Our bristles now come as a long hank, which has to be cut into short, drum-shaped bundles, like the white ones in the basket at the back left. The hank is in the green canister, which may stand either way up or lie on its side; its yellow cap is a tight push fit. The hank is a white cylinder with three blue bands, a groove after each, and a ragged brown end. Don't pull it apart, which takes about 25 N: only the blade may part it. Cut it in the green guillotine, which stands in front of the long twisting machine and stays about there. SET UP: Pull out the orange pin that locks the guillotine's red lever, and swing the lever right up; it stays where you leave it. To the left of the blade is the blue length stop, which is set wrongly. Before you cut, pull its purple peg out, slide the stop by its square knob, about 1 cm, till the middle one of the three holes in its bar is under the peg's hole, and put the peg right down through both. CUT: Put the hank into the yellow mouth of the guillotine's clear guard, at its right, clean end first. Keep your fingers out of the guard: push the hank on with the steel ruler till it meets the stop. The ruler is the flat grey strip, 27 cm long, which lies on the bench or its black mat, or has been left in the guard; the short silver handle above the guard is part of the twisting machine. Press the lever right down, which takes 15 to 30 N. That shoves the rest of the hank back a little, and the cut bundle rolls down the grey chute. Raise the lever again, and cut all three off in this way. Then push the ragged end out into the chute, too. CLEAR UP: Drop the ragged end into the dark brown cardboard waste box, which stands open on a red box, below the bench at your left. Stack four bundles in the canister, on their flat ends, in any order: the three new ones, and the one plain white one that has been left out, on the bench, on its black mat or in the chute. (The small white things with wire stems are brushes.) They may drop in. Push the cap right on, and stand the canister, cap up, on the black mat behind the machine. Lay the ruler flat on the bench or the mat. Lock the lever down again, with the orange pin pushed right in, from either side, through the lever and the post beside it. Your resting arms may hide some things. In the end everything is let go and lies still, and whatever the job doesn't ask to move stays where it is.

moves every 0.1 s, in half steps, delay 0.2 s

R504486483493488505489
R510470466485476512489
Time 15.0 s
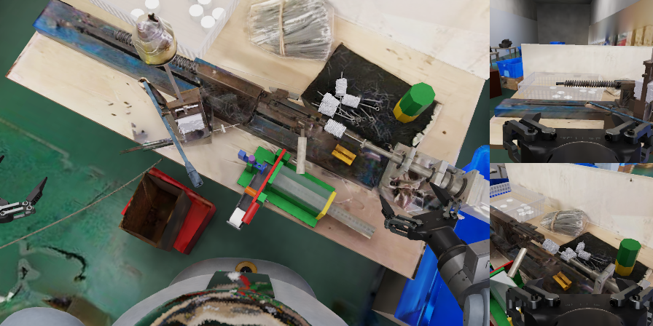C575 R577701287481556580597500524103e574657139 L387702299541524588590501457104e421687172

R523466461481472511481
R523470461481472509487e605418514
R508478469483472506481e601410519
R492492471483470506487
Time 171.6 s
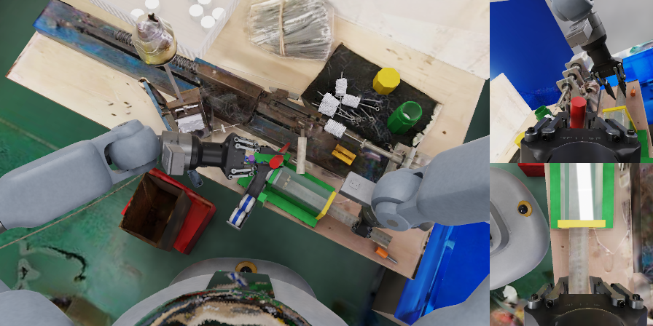C575 R563743273501600499551500586030e597584275 L517705301596529501485550415026e375657253

R489500506 L500494514
R491502505 L500494512
R490502503e481500513 L499496510
R487500506e480498515 L499496506
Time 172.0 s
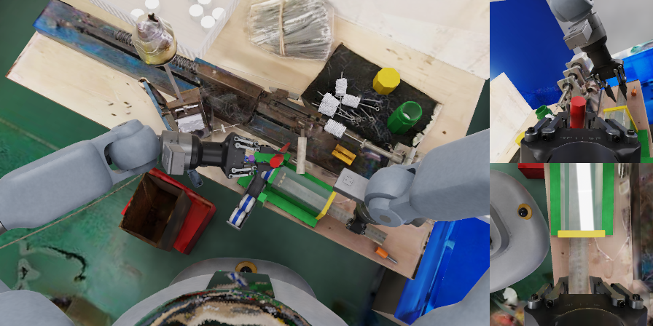C575 R561743275501600499551500586030e595584276 L518705301596529501486551415026e375657253

R489500508 L499498506
R489500508
R494502503
hold
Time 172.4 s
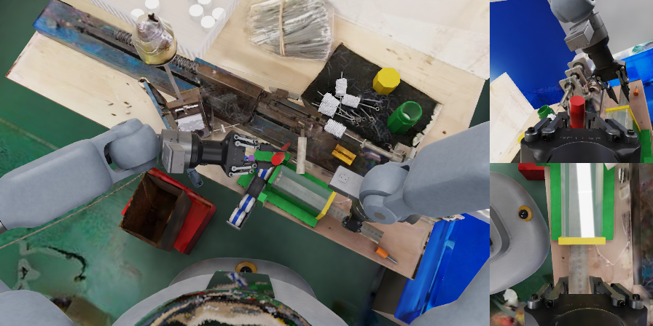C575 R558742276501600499551500586030e593584278 L517704302596529502486551415026e375657253

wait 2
R492500503
R489500506
R487500508
R500500500
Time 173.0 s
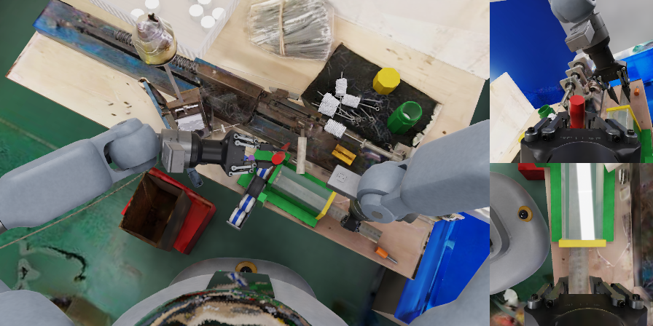C575 R558743276502600499551500586030e593584278 L517704303596529502486551415026e375657253

R500500500500500500490
hold
hold
hold
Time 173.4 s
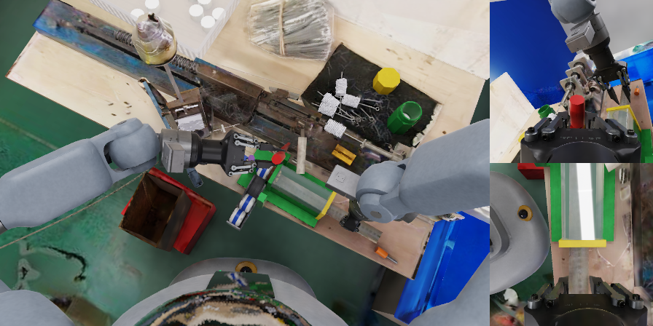C575 R558743276502600498552500586030e592584278 L517705303596529502486551415026e375657253

hold
R509500495 L491502479512504498500
R521500489502500502490 L481504460522508497500
R519498489 L477514447524508499500
R507498491 L481520444524510501500
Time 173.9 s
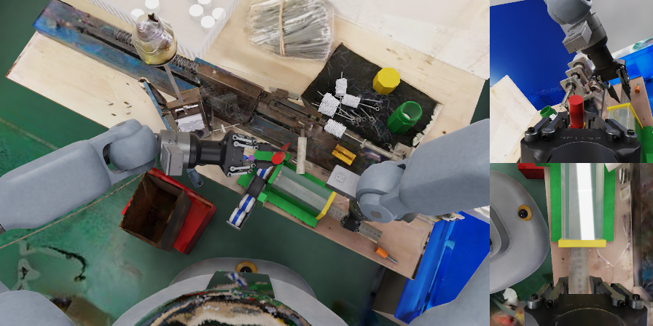C575 R559743276501600500551500586030e593584278 L515705301596528503486559420026e373657251

L483526444524512501500
L483528446524512499500
L485530449520510499500
L486532451518510502500
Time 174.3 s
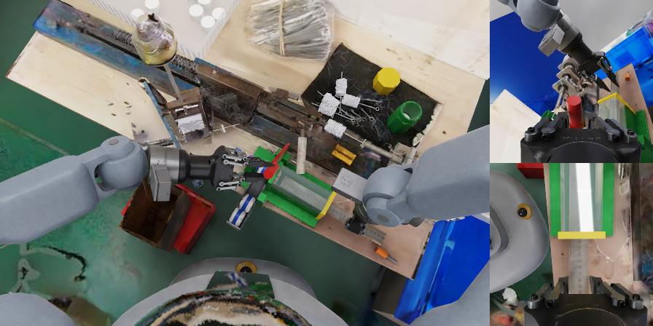C575 R560743275501600500551500586030e594584277 L511708294596527503481574435026e370655246

L486532455520510501500
L486534457520508501500e494508473
L486538457520510501500e497508474
L484546452519510504500
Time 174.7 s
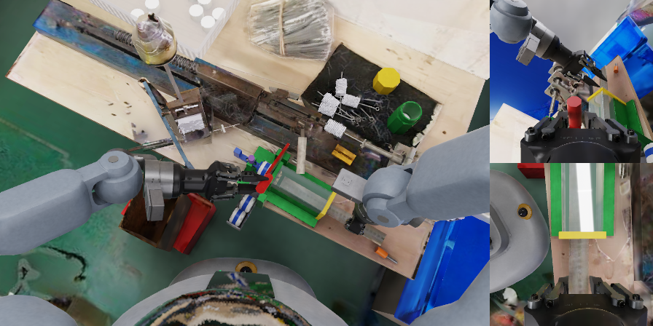C575 R560743275501600499551500586030e594584277 L508712290596526504479584450026e368655242

L483552450519512504500
L483558448519512506500
Re491496505 L487550461518508502500
Re491496505 L490542471522508501500
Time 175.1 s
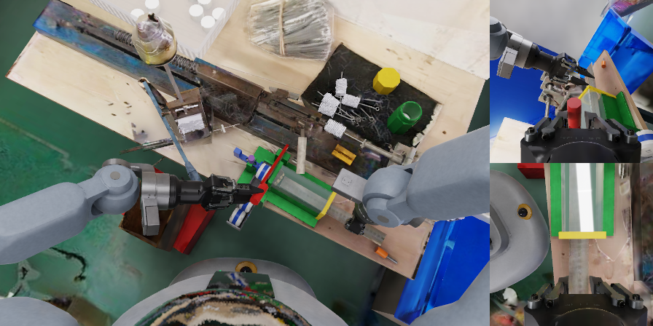C575 R560743275501600499551500586030e594584277 L505720283596527502475591467026e368656239

L492548473522508501500
L493548475522508501500
L493550477522508501500
L493550477522508501500
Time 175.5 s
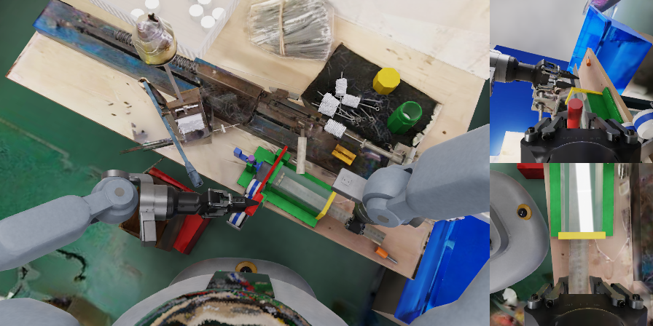C575 R560743275501600500552500586030e593584277 L503728280596527502474595486026e369658237

L495550480520506501500e509512505
L496550482520506501500e509512507
L498530488510504503500
L499512492
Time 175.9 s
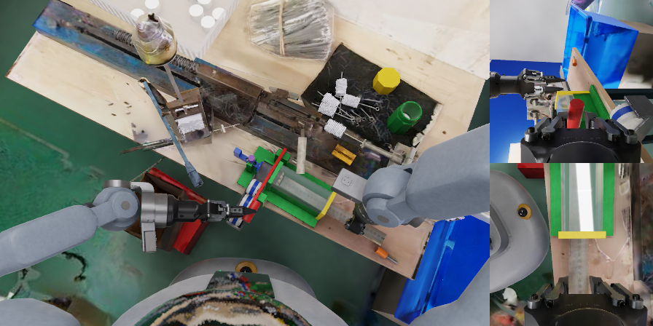C575 R560743275501600500552500586030e593583277 L502737278596526502474596504026e370660237

L504482497484498502500
L504458501470494500500
L509440509467492498500
L515434510467492498500
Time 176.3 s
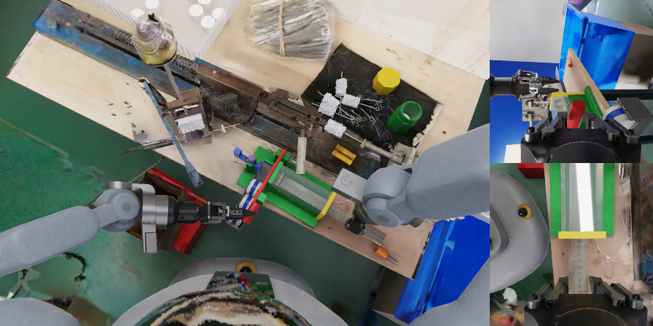C575 R560743275501600500552500586030e593583278 L502735278596528502472596492026e370660238

L520434514467492496500
L522434515469492496500
L522440517467492498500
L525440519467492496500
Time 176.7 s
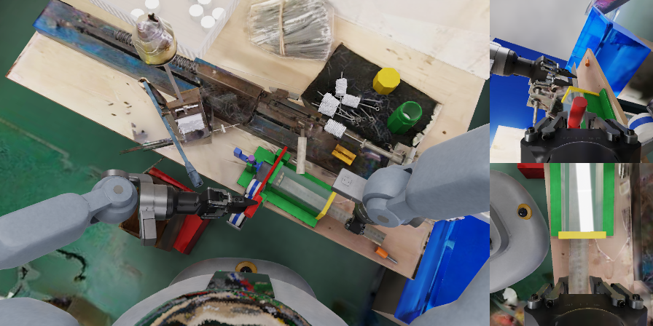C575 R560743275501600500552500586030e593583278 L504725282596529502474591467026e368656239

L527442525467492496500
L528448527467492498500
L530450530469492496500
L530452532467492496500
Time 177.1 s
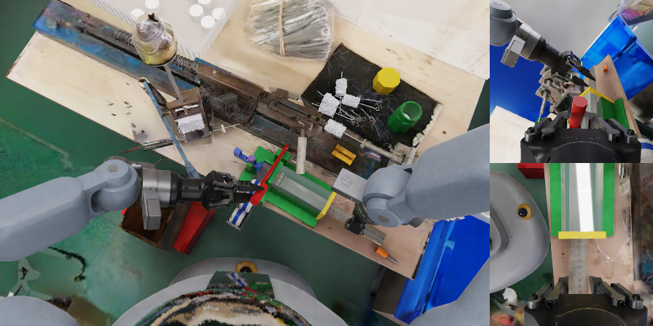C575 R560743275501600500552500586030e593583278 L507715288596529502477579443026e368655242

L533458536467492498500
L534462540467490498500
R495500505 L534468542469490498500
R489500508 L529476539474494499500
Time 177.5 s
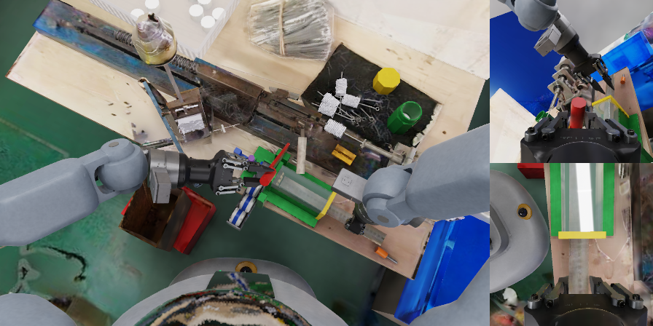C575 R560743275501600500552500586030e593583278 L513707296596528502483563424026e371656248

R489500509 L522482529482496498500
R489502509 L510490515492498499500e510512503
R485502510 L504496501e503510496
R481502513
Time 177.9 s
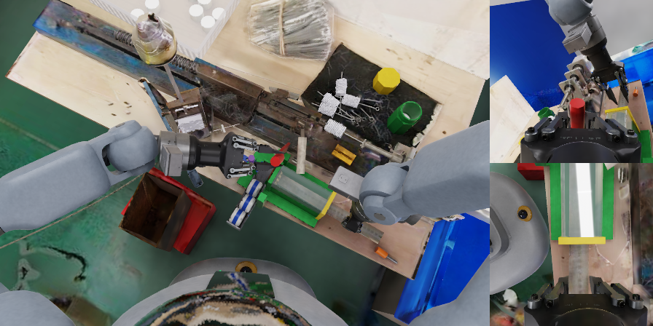C575 R558743276501600499552500586030e592583278 L517704302596528501486552416026e374658252

R481502513
R485502512
R487502510
R489502509
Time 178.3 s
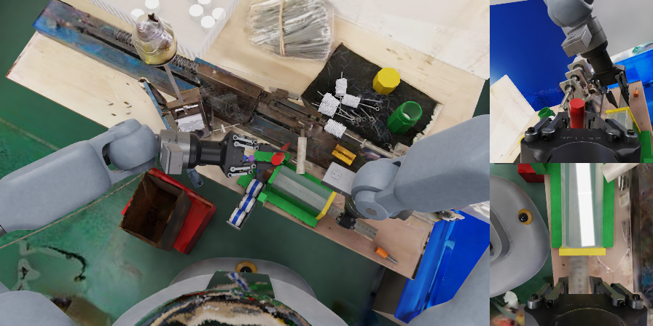C575 R555742278501600499552500586030e590584280 L517703302596528502486552415026e374658252

R489502508
R489502509e481498511
R487502510e479498511
R493502507
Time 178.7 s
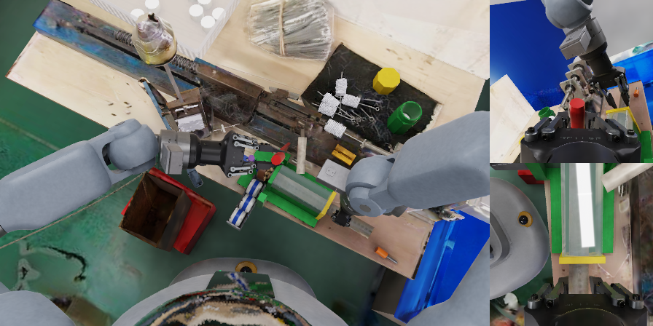C575 R553743279501600499552500586030e588584281 L517703302596528502486552415026e374658252

R499500504
R499500504
R499502504
R499502504
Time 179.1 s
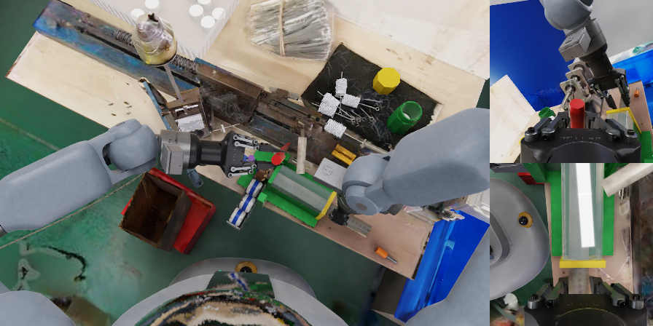C575 R552743280502600499552500586030e587584281 L517703302596528502487552416026e374658252

R499500504
R499500504
R499500504
R499500504
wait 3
R522500487 L498502500500500500509
R549500471 L498502500500500500509
R552500463 L498502500500500500507
R553498459 L498502500500500500512
R559498458 L498502500500500500510
R553498461e540494468 L498502500500500500508
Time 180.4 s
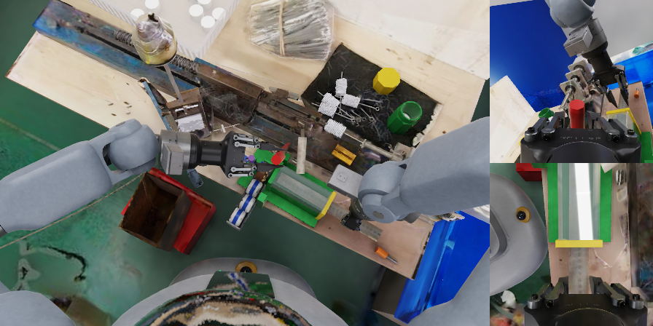C575 R560743276501600501551499586030e592583278 L517703301596528502487552416036e374658251

R551498459e542496466 L480496499
R559498458498500502490 L462490499
R551500459 L464492501
R551498461 L468488500
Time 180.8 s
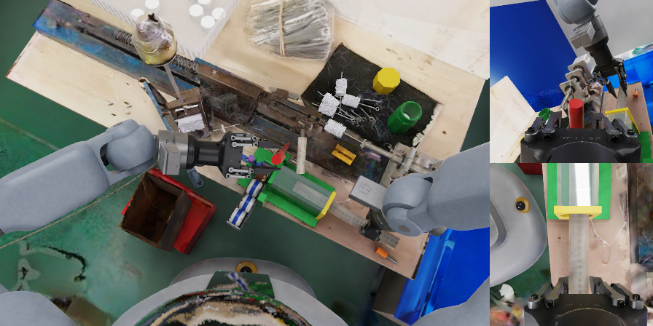C575 R571743270500600501550499586030e599582272 L513703301596528502487552415044e373657250

R557498458 L461486497
R551498459 L466488500
R549498461e528494466 L475496491509508509500
R557498458e531492460 L478502483516518514500
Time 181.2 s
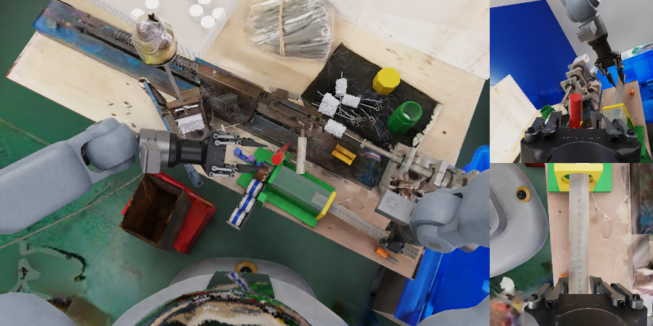C575 R581743264500600500551500586030e604580266 L506701302596528502487552415044e369652248

R551500461 L483498492514514512500
R535522493500516500490 L487502490514516514500
R524544515500530500490 L483510480519522520500
R527558521498534498490 L485512480521524521500e503500510
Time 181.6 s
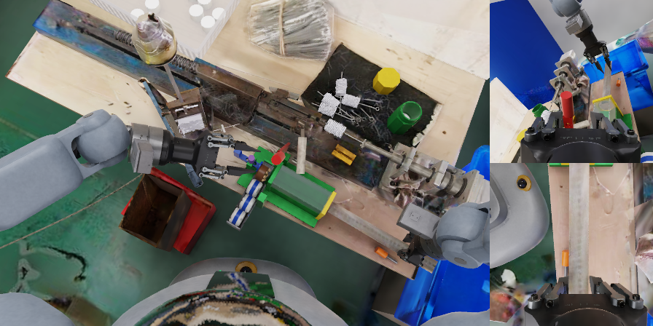C575 R589744260499600501554500584030e609581262 L503702298592538494472557423044e368649248

R525560521498534498490 L489514475521524519500e505504509
R517546510500520498490e525548491 L497514474520524517500
R510530497e515532494 L496516470521526519500
R501520490 L498516470521526519500
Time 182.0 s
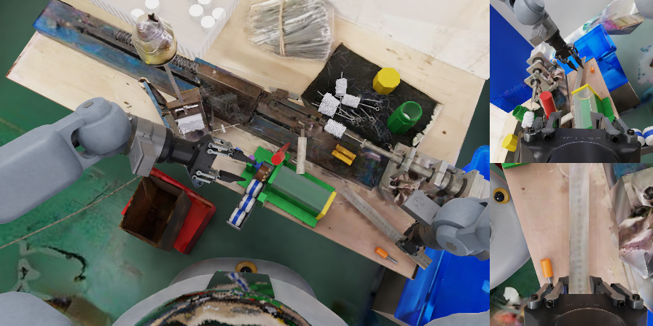C575 R594755265500600501570499571030e614590261 L499706294584553486451561438044e369649250

R503518490 L498518470521526519500
R503510490 L498520470519526522500
R503504490 L498520472519526522500
R501500492 L499522476521526519500
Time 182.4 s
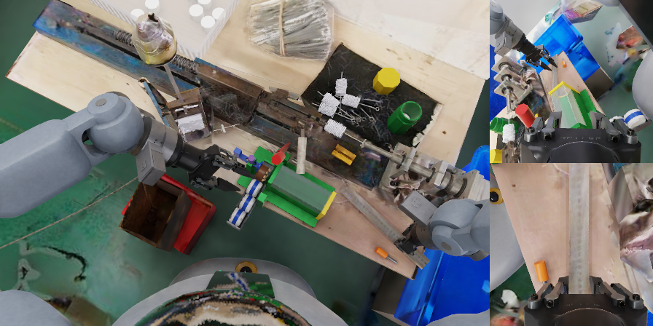C575 R593758265500600501570499571030e615594261 L498711289571568480431559458044e371649255

R501500492 L497526476520526517500
R501500492 L497526478519528520500
R503500492 L499526478519528520500e530522528
R503500492 L500528482520528517500e532524526
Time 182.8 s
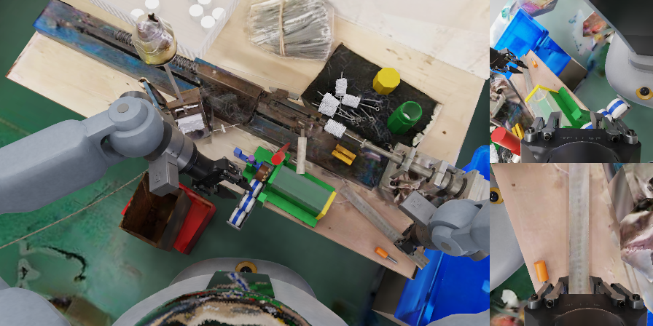C575 R593758265500600501570499571030e615595261 L496717284556580479417552480044e375651260

R501500494 L498530482518526518500
L498532482519526520500
L500530486521528519500
L498532486518528518500
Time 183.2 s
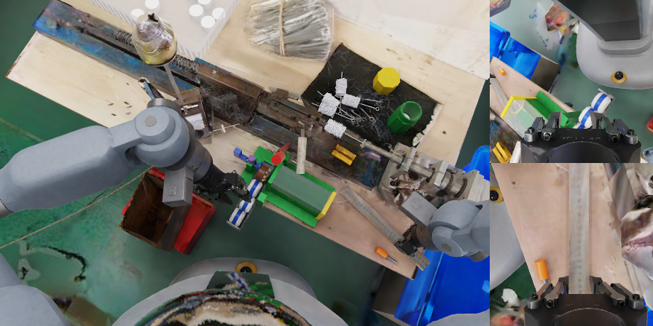C575 R594758264500600501570499571030e615595261 L495723282540590482409541503044e382655266

L496534488518528518500e536492544
L495536491519528520500e539486549
L495536493521528519500
L499520494511516511500
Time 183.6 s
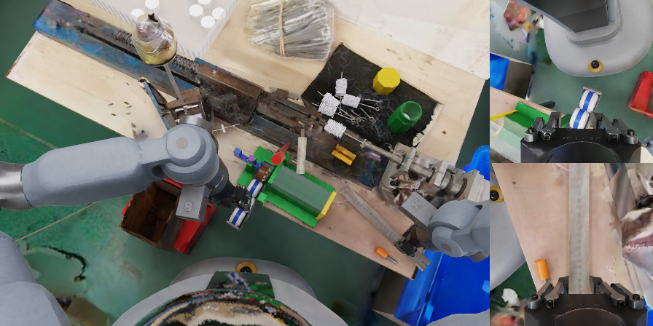C575 R594758264500600501570499571030e615595261 L494731280524597489407526526044e388656273

L499518490509514509500e525480533
L496520497512516513500e532474542
L499520494512518513500
L500512500507510507500
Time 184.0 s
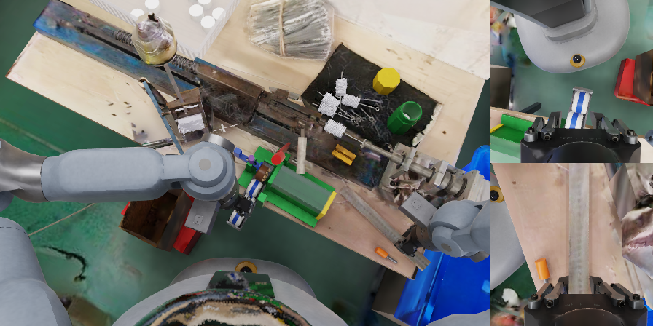C575 R594758264500600501570499571030e615595261 L494736278514599495409515540044e394654279

L498512498505508505500e520474528
L496512501507508507500e525466533
L496510503509510507500
L498512500509510507500
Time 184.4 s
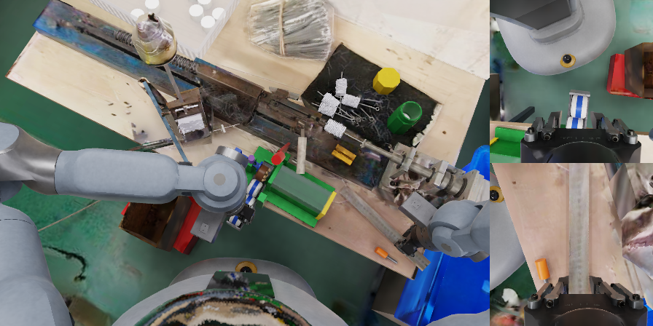C575 R594758264500600501570499571030e615595261 L494738278509600499412508546044e400651285

L498512498507510507500e530478528
L500510498505508505500e532468532
L497504506504504503500
hold
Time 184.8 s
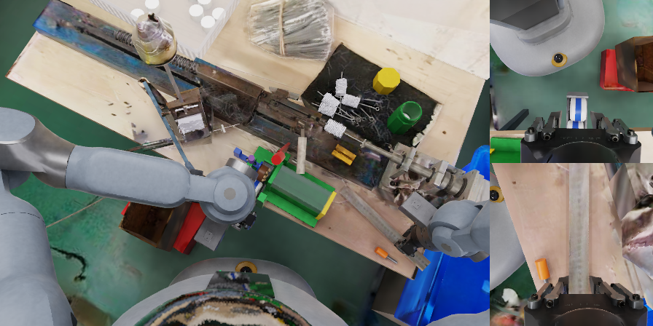C575 R594758264500600501570499571030e615595261 L493741277504600503415502552044e404648289

hold
hold
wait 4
R500500500500500502518 L502520502
R500500500500500502518 L503538504
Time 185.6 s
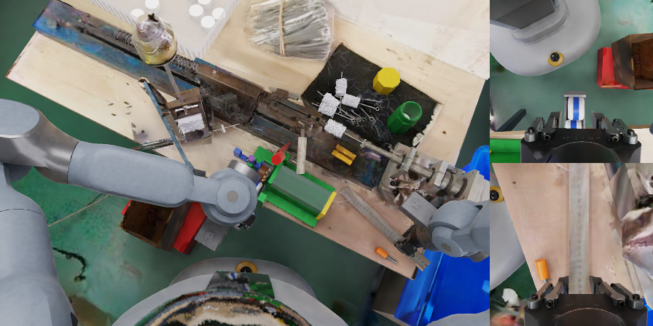C575 R594758264500600501570499571030e615595261 L493741278504600504415501553044e406646290

R500500502500500500515 L498538500
R501500504500500500505 L496526499e513492510
R501476504 L498512498500498502472e514480514
R500450502 L497504504500498502472
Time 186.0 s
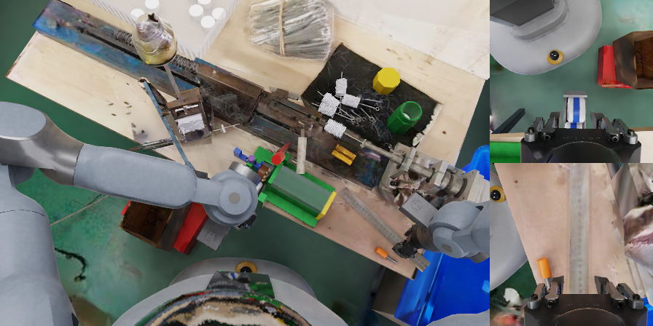C575 R594758263500600500571500571046e615593260 L494747278504600504415502553044e407647291

R479440493503500510500 L498500502500500500479
R457442483507498521500 L498502500500500500490
R451442478507500525500e521452431 L498502500500500500490e508482511
R470464486504500514500e514472454 L498500500500500500490e510478513
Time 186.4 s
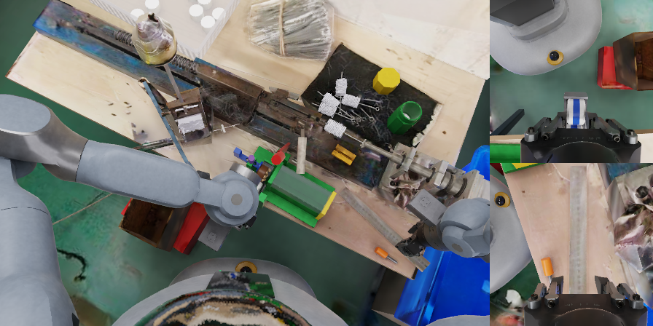C575 R590747263493600503570503571046e616585254 L494747278504600504415501552027e408645292

R468464500504500516506
R459450507505500524506
R459444511505500526500
R453436526504498530500 L498456500
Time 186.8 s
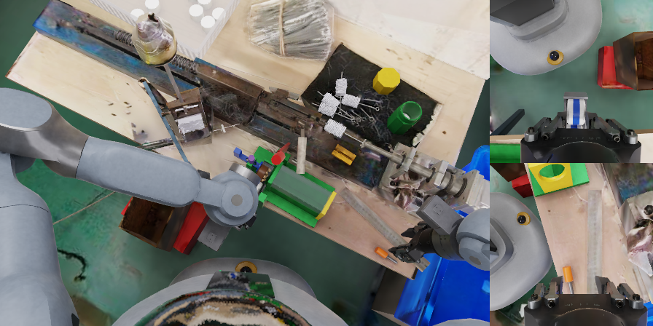C575 R583738262479598506569510572051e618578245 L494747278504600504415501552027e409642294

R445426542502498534500 L498410500e494438517
R452422561504498534500 L516390496496494488490e475432507
R456424566505496536500e511492460 L535392493493486477490
R464426575503494536500e520510467 L537396489490482473490
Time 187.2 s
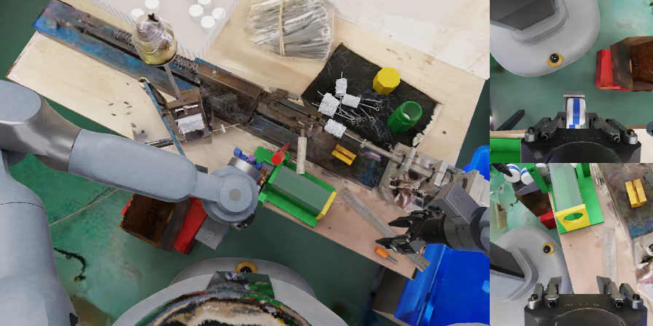C575 R571724268456589507564526573051e617572239 L494734278506600503414504550027e406636294

R469428585502494534500 L539396487490484473490
R478430592504490532500 L539402491490484473490
R482434591502488532500 L544406496490482473490
R486438595500490532500 L551418503489482475490
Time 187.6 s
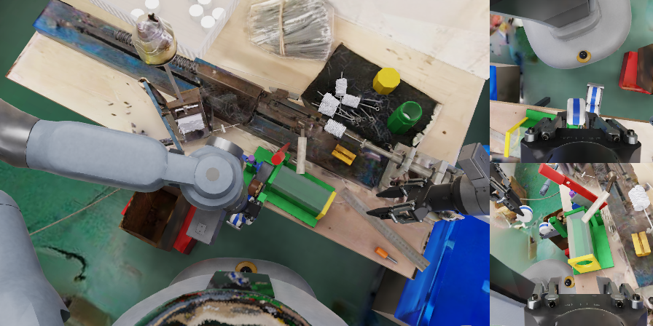C575 R562708283434575504550540576051e620574236 L501714275524597497411524538027e397629291

R486440597500490530500e509556541 L560428510489484475490
R496468559502494516500e507538525 L563446520489486477490
R505494526 L562460528489486479490e506522501
R502504498 L547476520492488487490e508524503
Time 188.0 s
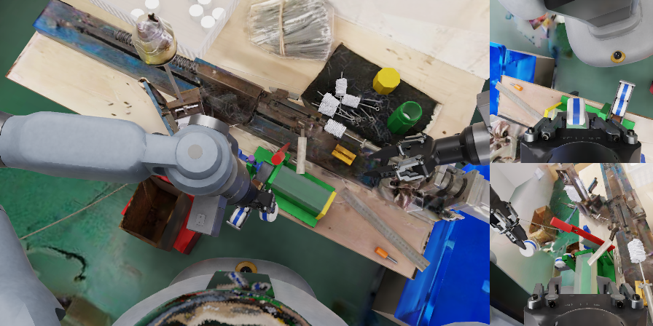C575 R559697300421561500536548580051e621581241 L512700277541591492413542525027e393627289

L551484518492490487490
L564484524490490485490
L560488528490490485490
L560492530492490485490
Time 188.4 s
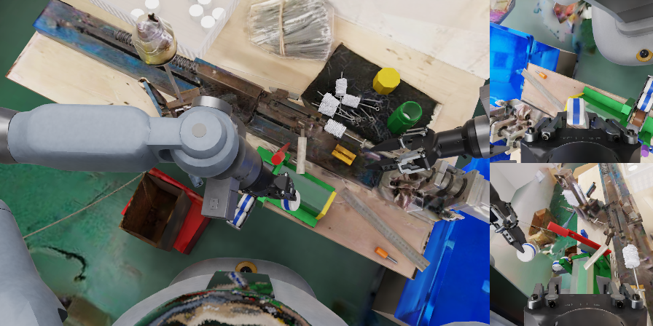C575 R559697300421561500536548580051e622583242 L523696281551586490416552516027e396632289

L565496532490490485490e531538508
L567498532490490485490e533542508
L565500534490490485490
L563502532492490487490
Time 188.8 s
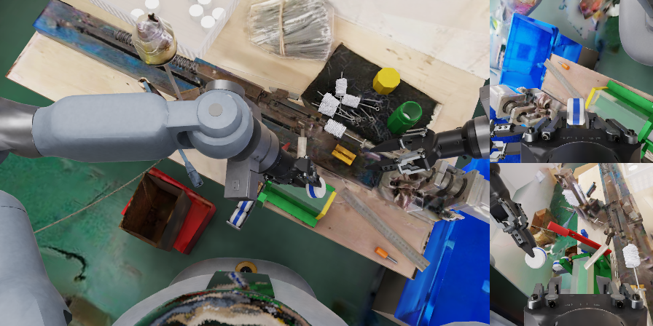C575 R559697300421561500536548580051e622583242 L535695287560579489421561506027e401637291

L557502531492490487490
L537502519495492493490
L527508519497492494490
L528510514497492494490e514528496
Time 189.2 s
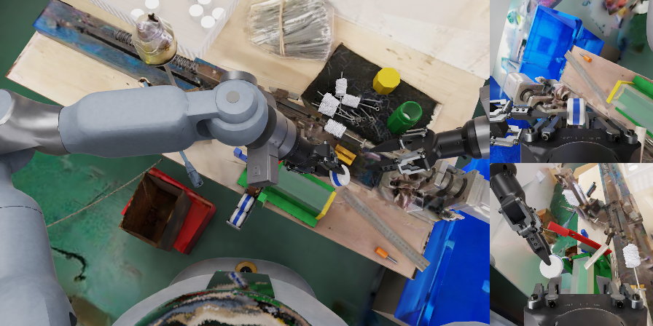C575 R559697300421561500536548580051e622583242 L544697293567574489426567498027e406643292

L524514515497490494490e513530494
L522510511497492494490
L519506508497494496490
L517504508497496496490
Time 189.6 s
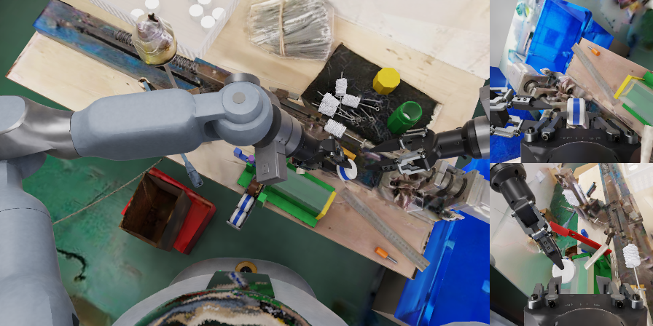C575 R559697300421561500536548580051e622583242 L549699296570571492428569493027e408647291

L515504506499496496490
L513504506499496496490
L515504504497496496490
L513504504
